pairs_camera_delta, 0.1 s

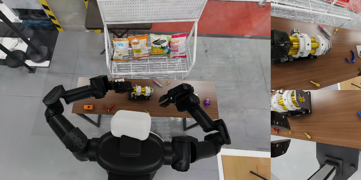R 178 96 1177, -51 41 75, 4 89 -46, 23. L -24 -2 1267, 57 11 82, -4 99 -11, 0. Camera 1327, -1 -35 -94

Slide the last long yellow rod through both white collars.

R: grip=-1 | L: position x=-12 y=-2 z=-5 rotation rx=+0.1 ry=-0.1 rz=-0.1
